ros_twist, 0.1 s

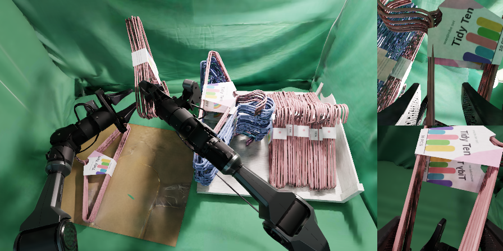R 449 168 391, 72 69 -5, 9 -17 -98, 69. L 456 231 357, 73 -68 -6, 32 26 91, 40. Camera 2 3 910, 54 8 -84, 3 -100 -8

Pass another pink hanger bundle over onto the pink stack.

right_twist: {linear: {x: 0.000, y: 0.000, z: 0.000}, angular: {x: 0.00, y: 0.00, z: 0.00}}
right_gripper: {position: 0.028}
left_twist: {linear: {x: 0.000, y: 0.000, z: 0.000}, angular: {x: 0.00, y: 0.00, z: 0.00}}
left_gripper: {position: 0.040}
